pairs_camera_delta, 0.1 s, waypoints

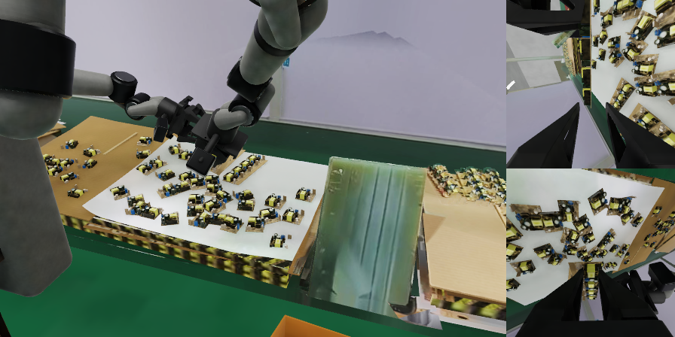R -92 -18 848, -31 58 76, -88 -48 1, 23. L -107 -84 955, 87 49 0, -41 74 54, 41. Camera 522, 0 -88 -48

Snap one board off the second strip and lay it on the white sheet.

R: position x=+0 y=+0 z=+0 rotation rx=-0.2 ry=+0.6 rz=-0.1 grip=-23 | L: position x=+17 y=+2 z=-1 rotation rx=+0.3 ry=-0.3 rz=+0.3 grip=+1
